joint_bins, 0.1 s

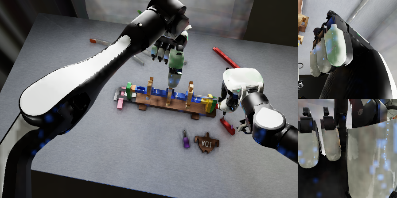R joints -25 -61 53 -87 -36 39, 465 -163 97, 8 50 -86, -99 11 -2, 13, tips 39 92 66, 42 56 74, 24 77 -1, 40 74 -13, 55 71 -26. L joints -1 -107 119 13 65 34, 502 -1 148, -59 -33 -74, 79 -2 -62, 89, tips 13 -131 84, 17 -18 93, 15 -74 14, 32 -73 3, 49 -72 -7. Camera 152 16 750, 40 6 -92, 14 -99 0

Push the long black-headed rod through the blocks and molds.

129 127 128 129 127 127 0 128 128 128 128 128 128 128 128 128 128 128 128 128 128 128 128 128 128 128 128 128 255 128 128 128 128 128 128 128 128 128 128 128 128 128 128 128
